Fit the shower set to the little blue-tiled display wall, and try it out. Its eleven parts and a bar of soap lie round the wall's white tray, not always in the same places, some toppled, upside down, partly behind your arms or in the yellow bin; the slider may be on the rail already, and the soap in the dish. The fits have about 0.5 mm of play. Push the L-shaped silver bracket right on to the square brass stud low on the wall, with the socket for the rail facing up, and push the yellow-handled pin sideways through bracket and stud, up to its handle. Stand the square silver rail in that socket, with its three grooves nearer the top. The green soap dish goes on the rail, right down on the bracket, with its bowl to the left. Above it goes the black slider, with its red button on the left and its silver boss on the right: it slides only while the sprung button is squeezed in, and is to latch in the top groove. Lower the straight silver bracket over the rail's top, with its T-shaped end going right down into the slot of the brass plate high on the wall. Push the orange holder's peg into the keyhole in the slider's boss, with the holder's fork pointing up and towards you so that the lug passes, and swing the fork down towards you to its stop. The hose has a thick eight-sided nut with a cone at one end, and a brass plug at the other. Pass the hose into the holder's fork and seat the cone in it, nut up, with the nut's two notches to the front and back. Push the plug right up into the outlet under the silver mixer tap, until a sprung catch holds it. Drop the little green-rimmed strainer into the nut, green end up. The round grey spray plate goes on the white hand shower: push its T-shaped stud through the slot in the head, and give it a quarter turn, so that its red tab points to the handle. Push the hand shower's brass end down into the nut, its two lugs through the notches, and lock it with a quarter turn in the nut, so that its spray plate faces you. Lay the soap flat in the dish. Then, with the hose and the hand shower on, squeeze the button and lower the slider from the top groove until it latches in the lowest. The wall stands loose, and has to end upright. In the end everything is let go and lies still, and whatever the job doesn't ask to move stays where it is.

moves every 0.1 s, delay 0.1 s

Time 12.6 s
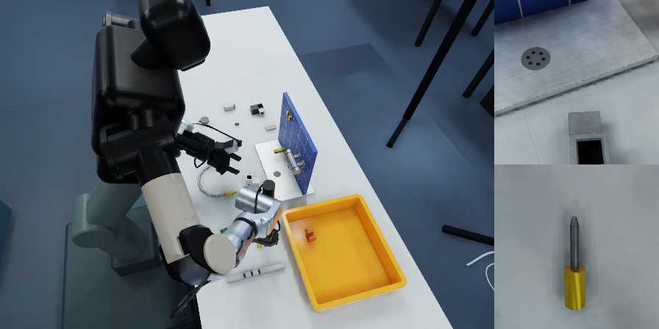C554 R509768365501600502595500470033e476676316 L493759436581558491487502401047e394712485

hold
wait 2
L503510498500499500500
L506519496499498500500
L511528493499496499500
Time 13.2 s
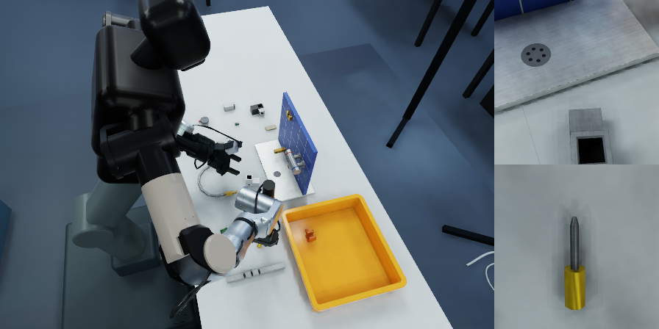C554 R509768365501600502595500470033e476676316 L493762436581558491488502401047e395713484

L514535492499495498500
L517534492499496499500e529509491
L521529495e537509499
L522517496
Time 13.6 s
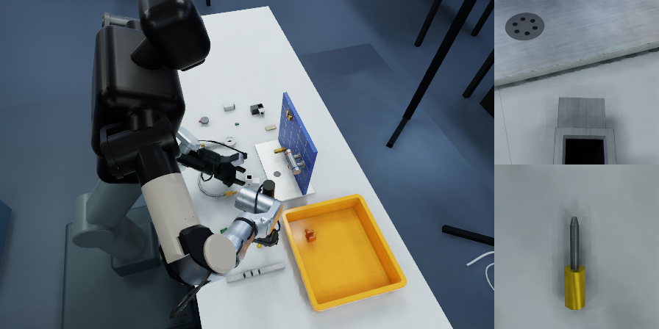C554 R509768365501600502595500470033e476676316 L499776433582557496495500400047e402715477

L517510496
L510504498499499499460
L504500499499499499460e509501505
L501500499500500500469e507501507
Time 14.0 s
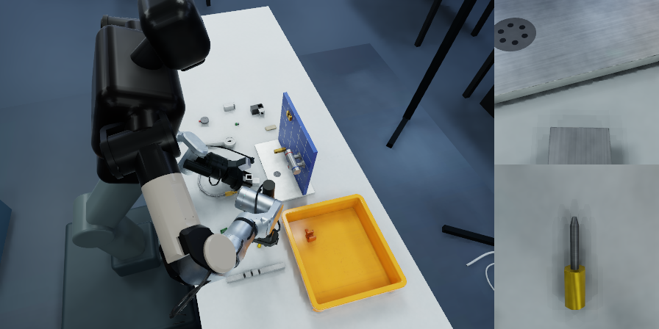C554 R509768365501600502595500470033e476676316 L504780432582556496495500400029e409717476

L501499500501501500475
L500499499500501500475
L500500499500500500475
hold
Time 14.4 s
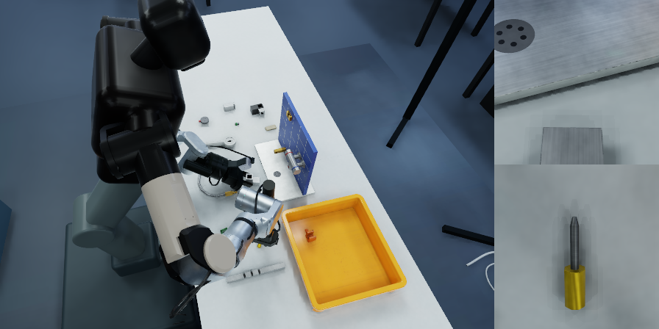C554 R509768365501600502595500470033e476676316 L505780432582557496494501400026e411717478

hold
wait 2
L503490502
L506480503
L511478518499495499490
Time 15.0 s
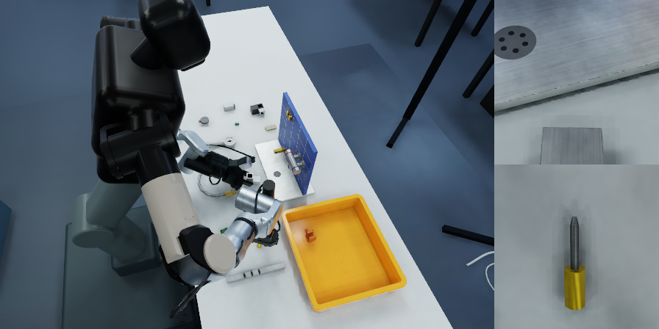C554 R509768365501600502595500470033e476676316 L505777433582557496495501400026e411717479

L514481533499489499490e509500517
L515491547501485500490e512500518
L517496551501484499490
L518499547500485499490
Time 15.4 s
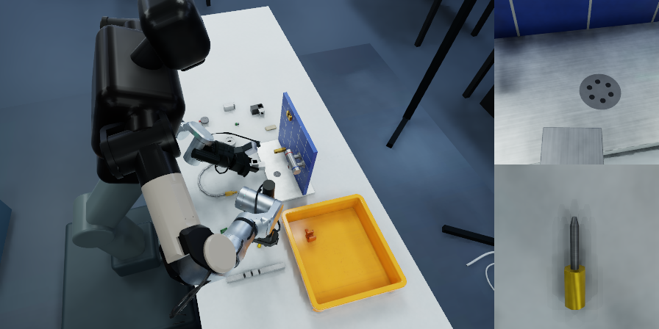C554 R509768365501600502595500470033e476676316 L511772447582557510512500401026e414717484

L518500540500488500490
L518500524500493500490e520499510
L519499511e523499511
L512498503
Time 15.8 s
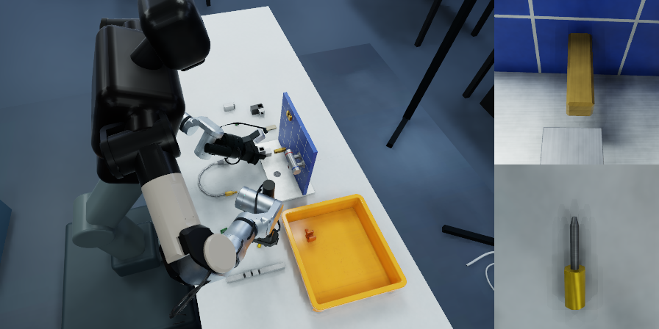C554 R509768365501600502595500470033e476676316 L518772461579557521526500404026e419717486

L504498501
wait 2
L500500499
L500499498501501500490
hold
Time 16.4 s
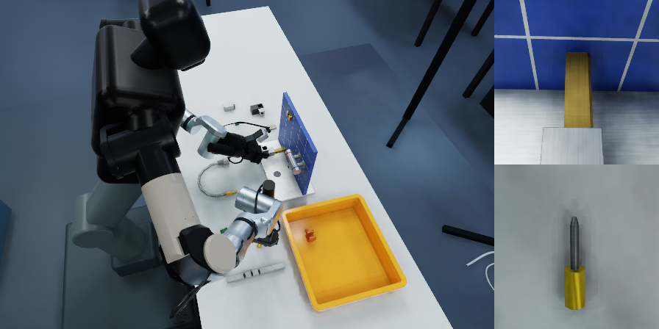C554 R509768365501600502595500470033e476676316 L520772461580556521526500403026e422717487

L502499499e508499506
L503499500e510498508
L504499501
L502500501
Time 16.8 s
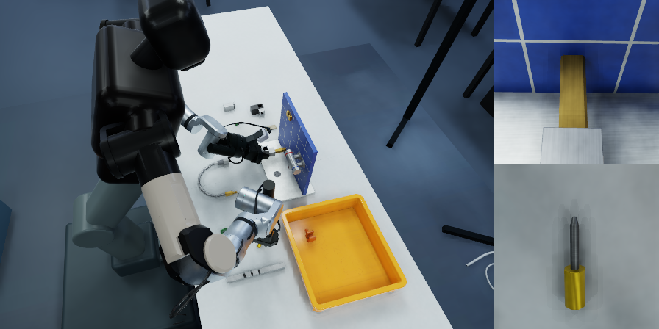C554 R509768365501600502595500470033e476676316 L521771460580556521525501403026e424716489

L503499501
L503499501
L503499501e508498506
L502499501e508498506
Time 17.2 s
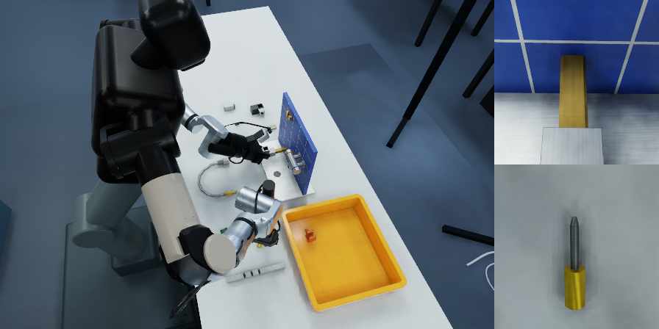C554 R509768365501600502595500470033e476676316 L521772461580557521525500403026e425716489

L502498501
L502499501
L502499501
L501499501
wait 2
L505499502
L508500503
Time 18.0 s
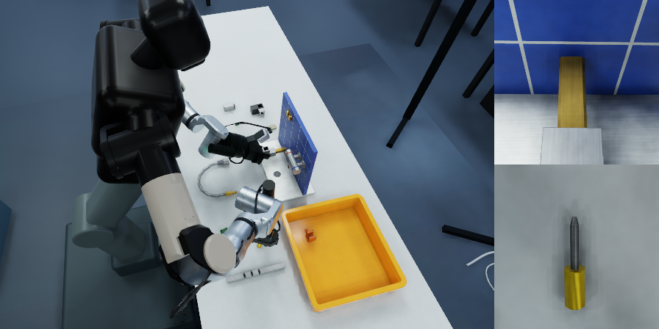C554 R509768365501600502595500470033e476676316 L522772461580556521525501403026e426716491

L507500503
L507500503
L509500503
L508500503
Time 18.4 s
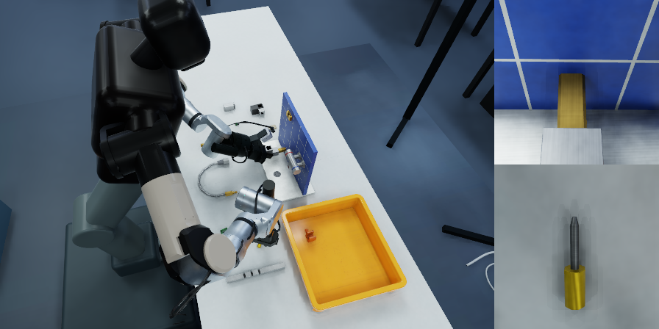C554 R509768365501600502595500470033e476676316 L525772461580556521525500403026e429715491

L507500503e512497505
L508500503e513496506
L507500503
L507500503
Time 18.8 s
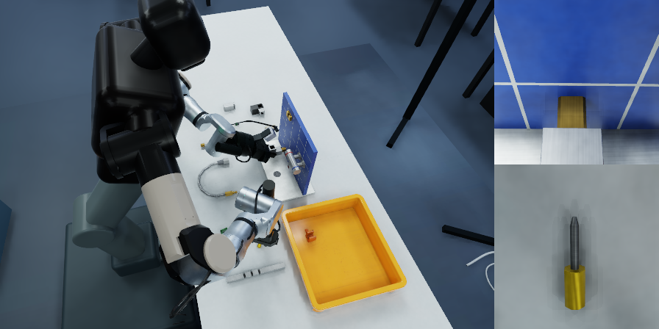C554 R509768365501600502595500470033e476676316 L528772462580556521525500403026e433714492

L509500503
L508500503
L507500503
L508500503
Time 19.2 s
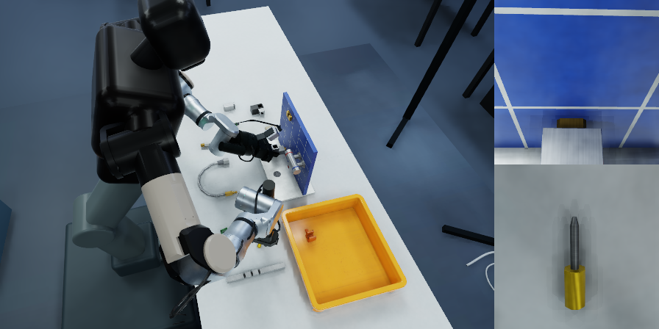C554 R509768365501600502595500470033e476676316 L531772463580556521525500403026e435714492

L505500502e508497503
L502500501e506498503
hold
hold
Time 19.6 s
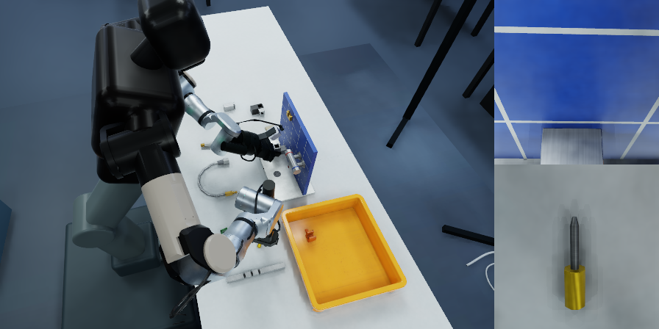C554 R509768365501600502595500470033e476676316 L532772463580556521525500403026e437713492

hold
R501509503
R502517506
R502525506
R502529506
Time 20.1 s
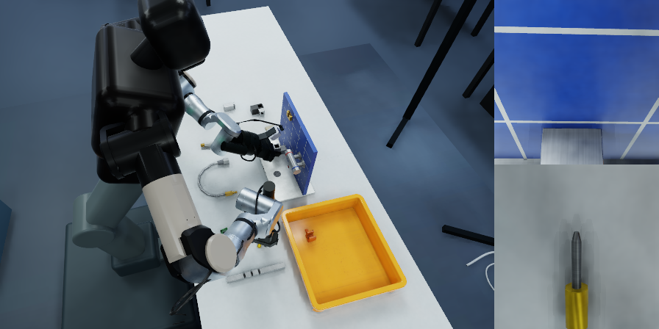C554 R509773366501600502595500470033e476680318 L532772463580556521525500403026e437713492

R500524503
R501517501
R502508500499500500468
R500502501499500500468
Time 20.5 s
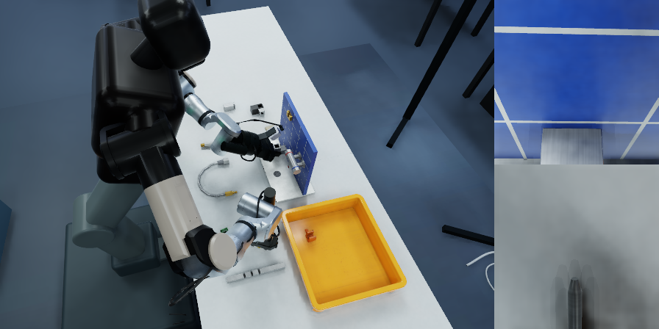C554 R509782367501600502595500470025e476685322 L532772463580556521525500403026e437713492

R501500500500500500483
R500501499500500500490
R500501499500500500490
R501500499500500500490
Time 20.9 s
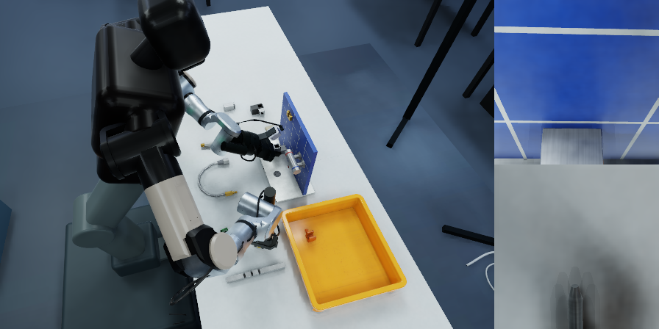C554 R509782368501600502595500470011e476686322 L532772463580556521525500403026e437713492

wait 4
L501500501501500500514
L501500501501500500512
L500500500500500500509
L497502499
L498502499
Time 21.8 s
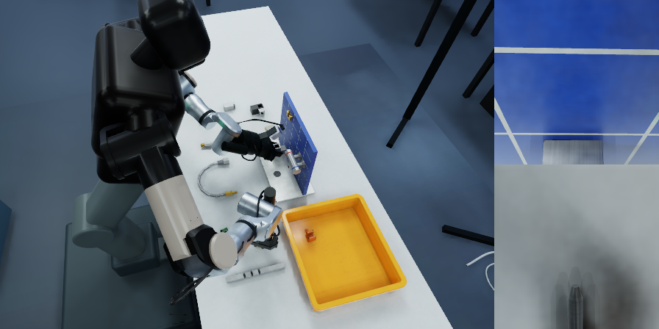C554 R510782368501600502595500470011e476685322 L533771464580555522525501403036e437713492

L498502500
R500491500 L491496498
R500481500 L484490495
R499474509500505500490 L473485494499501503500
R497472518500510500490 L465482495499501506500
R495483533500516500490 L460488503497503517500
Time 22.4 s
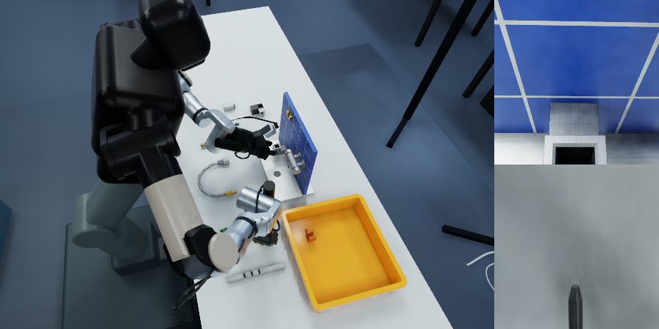C554 R509774370500600501593500464011e477684322 L525766462579558521525501403036e433713496

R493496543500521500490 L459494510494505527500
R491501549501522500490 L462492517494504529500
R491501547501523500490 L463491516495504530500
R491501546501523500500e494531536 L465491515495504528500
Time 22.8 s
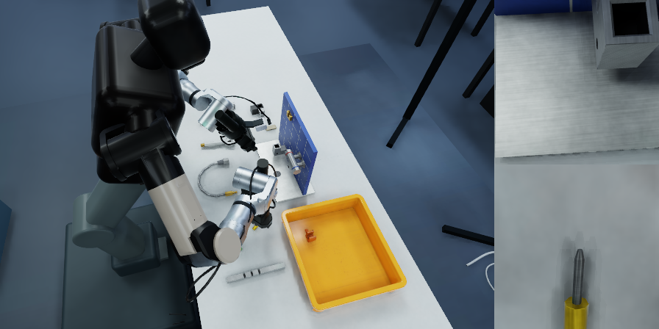C554 R506772387501600500577500436000e478693331 L506764466549586511517503402036e431710506

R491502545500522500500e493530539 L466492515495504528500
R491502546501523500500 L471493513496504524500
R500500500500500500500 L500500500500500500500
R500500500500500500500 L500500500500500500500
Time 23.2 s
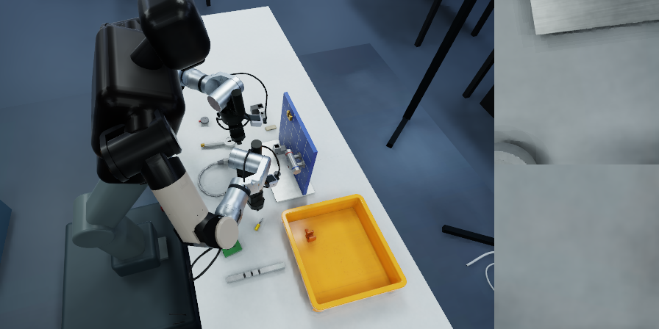C554 R503773403501600501557501418000e476704345 L494762472519598505511503401036e435706511

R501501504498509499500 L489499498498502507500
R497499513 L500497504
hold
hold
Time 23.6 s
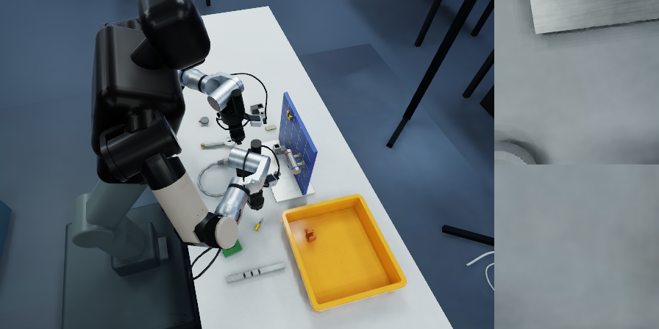C554 R503773404501600500553500415000e476703345 L492762471516599504510502401036e435706511

hold
R502498492499495501532
R504496484498490503532
R507492474495485504523
R509490467494480505505
R510490466494479505500
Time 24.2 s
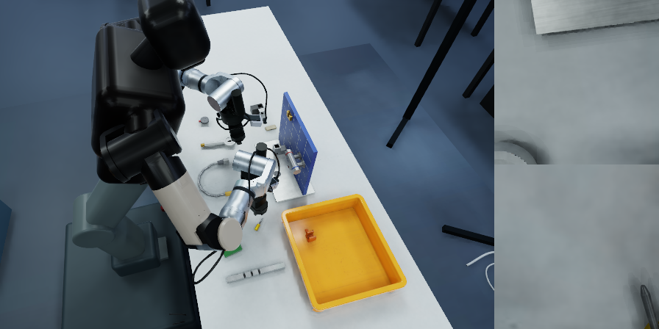C554 R504771395496600495568499427032e479699341 L492762471516599504510503401036e435706511

R509491468494481505500
R506494477496486504500e514481489
R504496484497491502500e511484492
R502498493499496501500
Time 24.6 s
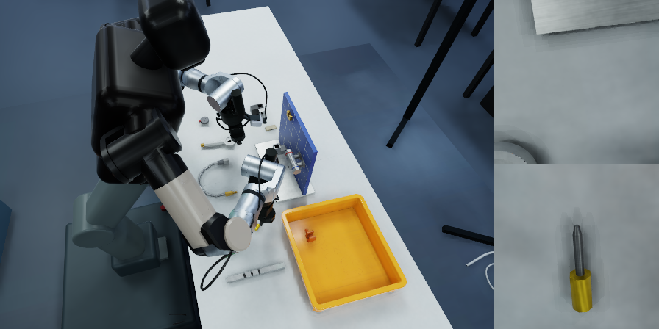C554 R507768383492599487584499446032e484692336 L492762471516599504510503401036e435706511

hold
hold
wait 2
R500507502504499497500
R501513502508498495500
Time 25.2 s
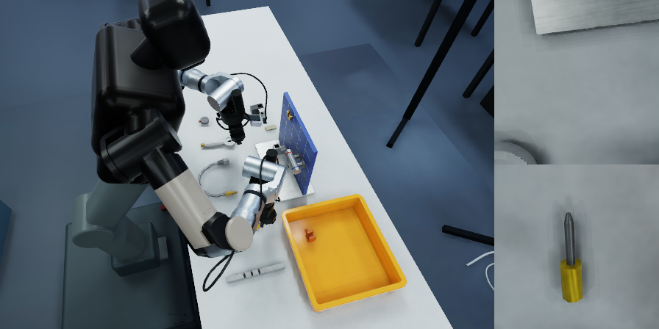C554 R508768383493599487585500448032e485691334 L492762471516599504510503401036e435706511

R499523500509498495500
R499529501509498494500
R497526499505499497500
R497521499
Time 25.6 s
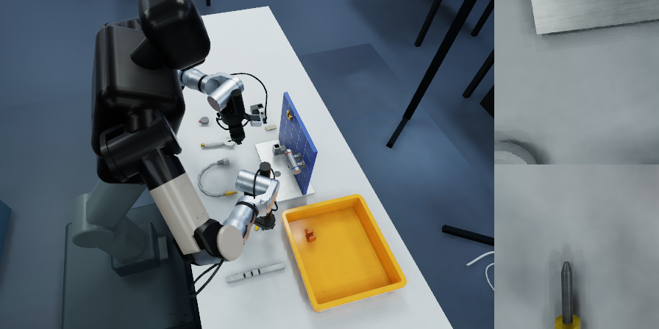C554 R508777383501600500587499450032e479692331 L492762471516599504510503401036e435706511

R500511501
R499503500
hold
hold
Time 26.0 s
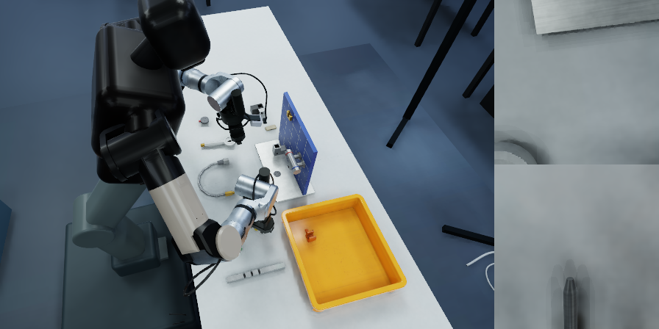C554 R508781383501600500587499450032e478694331 L492762471516599504510503401036e435706511

R500501501
R499502501
hold
R500502500
R500503500
R499502500
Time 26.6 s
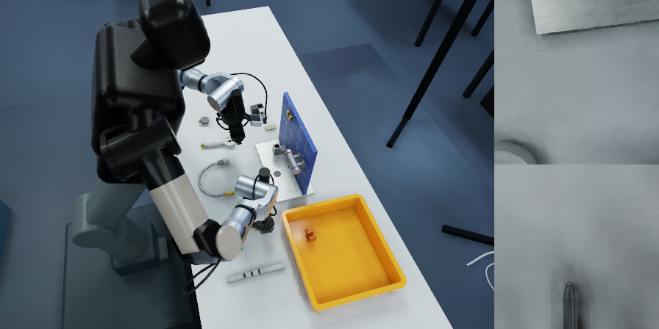C554 R508782383501600500587499450032e478694332 L492762471516599504510503401036e435706511

R499502500
R499502500
R499502500
R500500500
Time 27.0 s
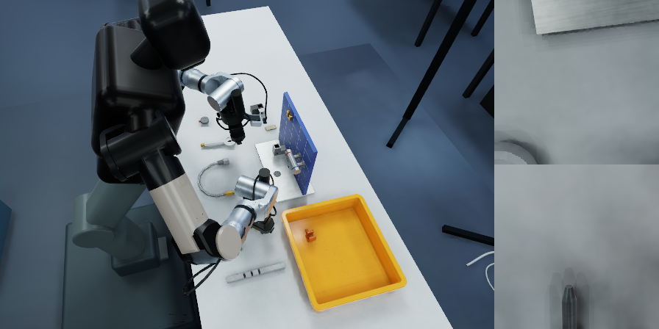C554 R508782383501600500587499450032e478694332 L492762471516599504510503401036e435706511

hold
R500499500
R500498499
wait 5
R500499500
R500499500500500500469
R500500500500500500469
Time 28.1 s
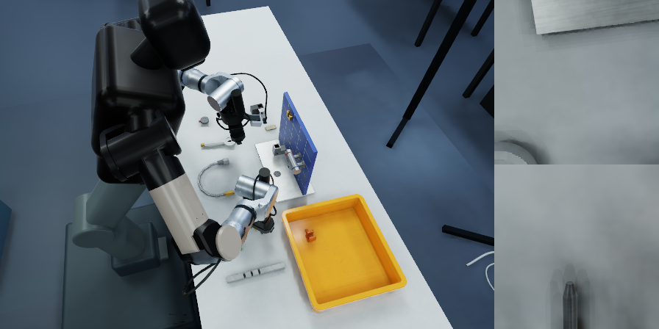C554 R508782383501600500587499450025e478694331 L492762471516599504510503401036e435706511

R500500500500500500483
R500500500500500500490
R500500500500500500490
R500500500500500500490
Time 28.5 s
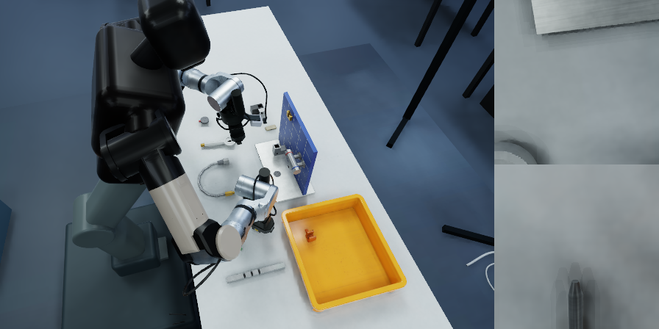C554 R508782383501600500587499450011e478694331 L492762471516599504510503401036e435706511

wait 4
R499490501
R499481502500501500490
R498483516500507500490
R496488528500513500490
R493493538502514499490
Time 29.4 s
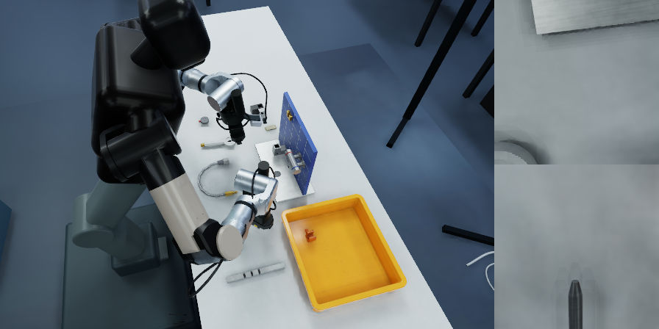C554 R507776387501600499582499443011e479694333 L492762471516599504510503401036e435706511

R493498538501516499490
R491500540501516500490
R492500539501516501490
R492501539500516501490
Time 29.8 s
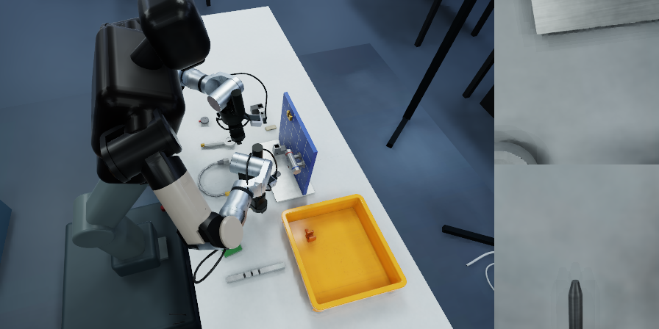C554 R504775403501600500565499424011e479701344 L492762471516599504510503401036e435706511

R492501539500516500490
R491500539500516500490
R491500538500516500490
R493507531501513500490
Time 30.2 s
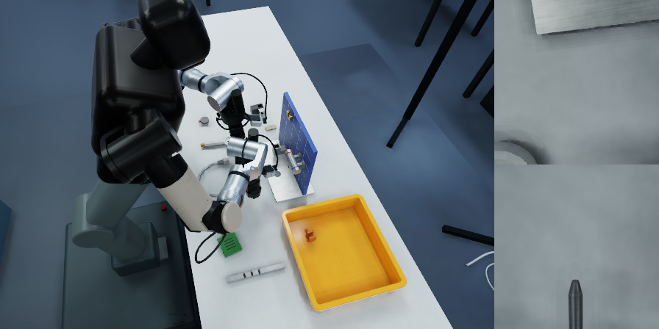C554 R501775419501600500544499410011e478707358 L492762471516599504510503401036e435706511

R495514523500509500490
R497516510499505500490
R498513505
R500508500
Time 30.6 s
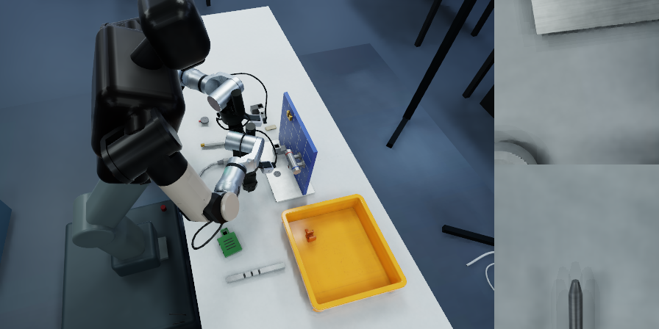C554 R499780426501600500533500406011e476709367 L492762471516599504510503401036e435706511

R499503501
hold
hold
hold
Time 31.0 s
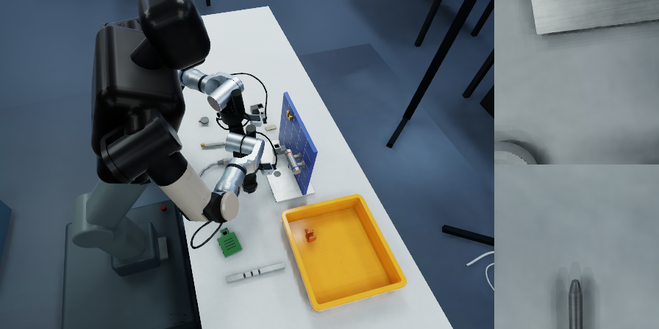C554 R499781426501600500533499405011e475709367 L492762471516599504510503401036e435706511

R499500501501499500514
R500500500501499500512
R500500500500500500508
hold
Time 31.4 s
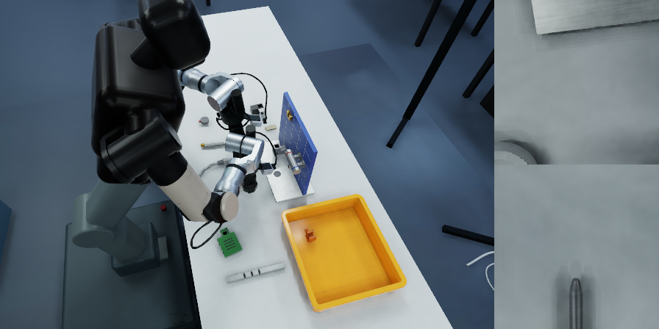C554 R499781427501600500534500406021e475709367 L492762471516599504510503401036e435706511

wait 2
R500490500
R500479500
R502472494501507499515
R502470487501514499515 Le506493508
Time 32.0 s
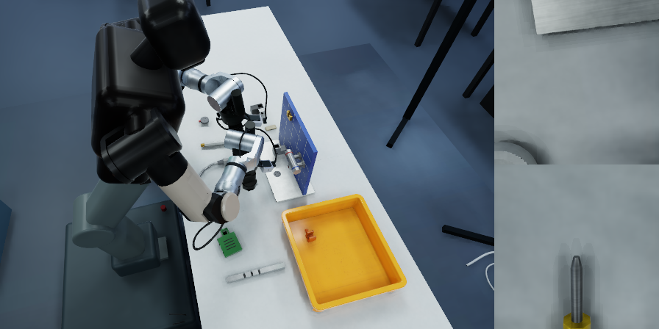C554 R499776426501600500531500405025e476709365 L492762471516599504510503401036e436706511

R501481475502525498508e493499473 L502501491499499501500e512494503
R501492468503535497500e485501467 L505502483499499501500
R500497463503537498500 L505504470499496502500
R500497464503537498500 L506505463499494504500
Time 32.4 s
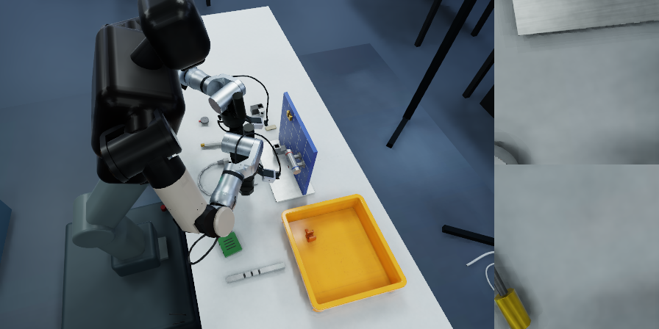C554 R500769416505600502490503401036e471709355 L493762467514599504513502401036e440706509

R500497463503537498500 L509506452498494504500e531502468
R500496464504537498500 L510507447498493504500e534498464
R500496464504537498500 L511507445498493504500
R500496463505537498500e468496479 L510507446498493505500
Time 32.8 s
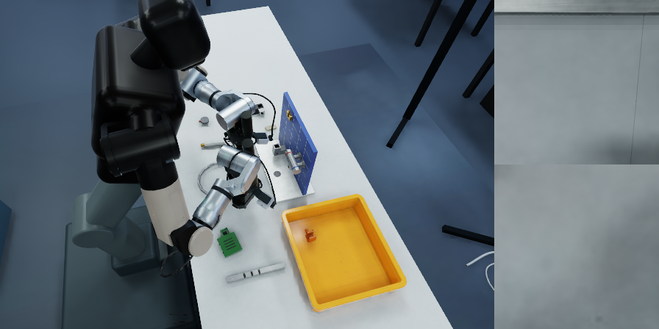C554 R500767401510599503438509422036e457710346 L497765448507600503524501403036e450707494

R500496464506537498500e467495481 L508505455498494504500
R500496463505537499500 L508504462499495503500e524487476
R500496464506537499500 L506503475499496502500e523485488
R500496464507537498500 L506501485
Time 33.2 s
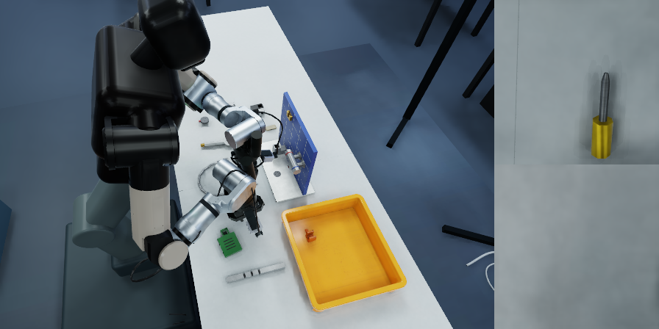C554 R500765385515599505406515468036e443709340 L499768430501600501533501405036e458705480

R500496463507537499500 L502501493
R500496464508537499500 L501500496
R500496465508537499500 L501500500e513489508
R500496464508537500500 Le515487510
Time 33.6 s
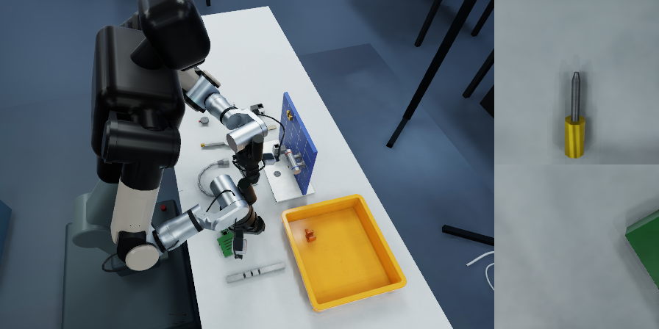C554 R500764370520598506405518525036e429707340 L500768426500600500533500406036e461703478

R501495464509537499500e480494502 L503500504
R501496464510537499500e482493499
R500496463509535499500
R500496464509535499500 Le512488507
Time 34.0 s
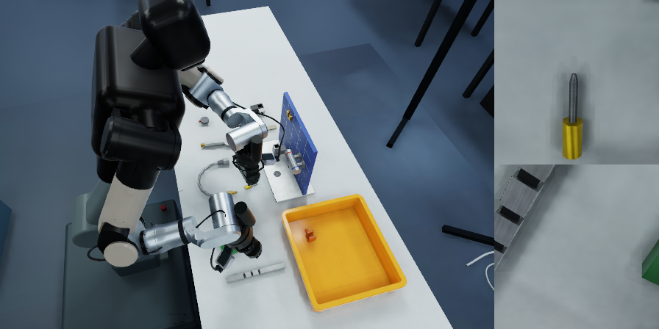C554 R501762356525596508433511573036e421705342 L500768427501600501533500406036e464701480

R500497469508531500500 Le514487508
R500498474507526500500e494493491 L503500503
R500498483505517499500e495490484
R498499486502510500500
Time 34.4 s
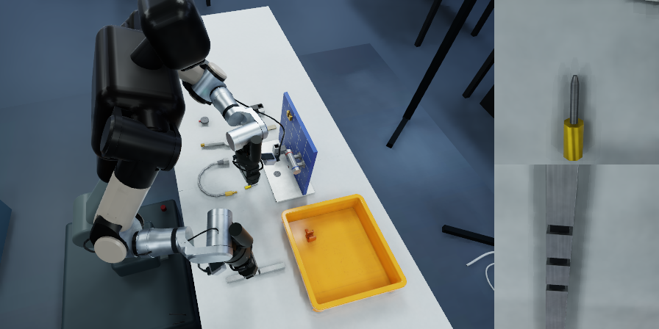C554 R501760344529595508469501595036e418705343 L500768427501600501533501406036e467698481

R500500494502506500500
R500500497e500497495 Le507493503
Re500497495 Le506494502
hold
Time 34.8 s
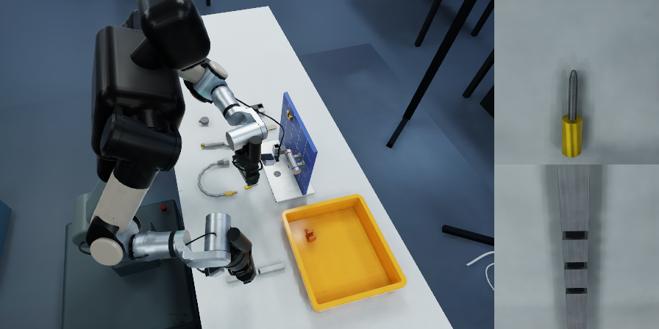C554 R500760342530595508477499597036e417703341 L500768427501600501533500406036e468697482

hold
hold
hold
hold
hold
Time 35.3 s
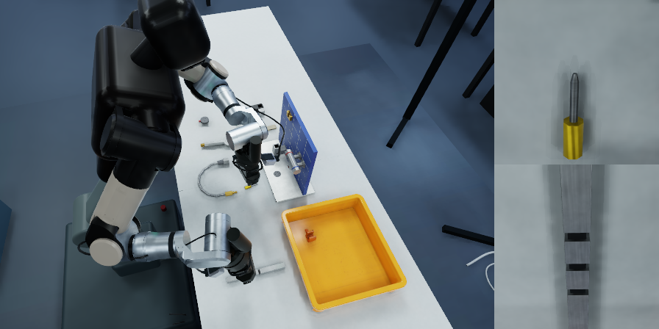C554 R500760342530595508477500597036e417703341 L500768427501600501533500406036e468697482

hold
L499508500501499500494
L499517499501499499494
L498525498
L498530498501501499500
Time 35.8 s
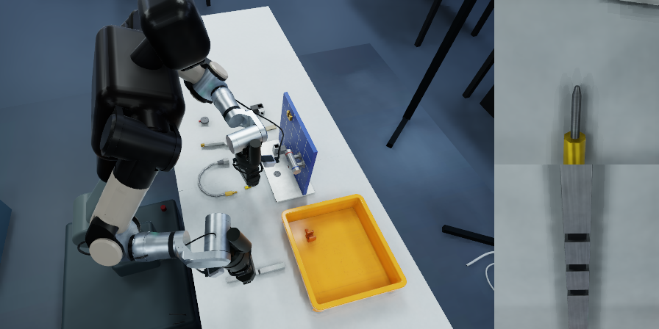C554 R500760342530595508477500597036e416703341 L501773427502600502534501406031e467697481

L498525499
L498517498
L499508499500500501469e502498498
L498502499500500501469e503497500
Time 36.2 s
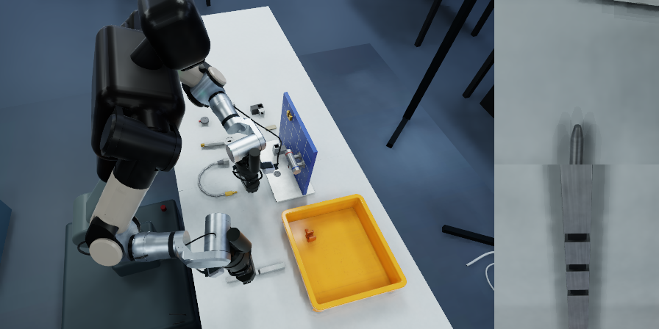C554 R500760342530595508476500597036e416703341 L500782427503600503534502406024e466699478

L501499500500501499484
L500500500500500500490
L500500500500500500490
L500500499500500500490
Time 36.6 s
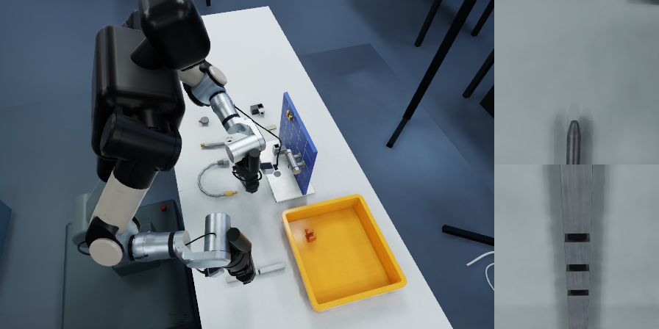C554 R500760342530595508476500597036e416703341 L500782427502600503534502406011e466699478

hold
hold
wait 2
L500490500
L500481500
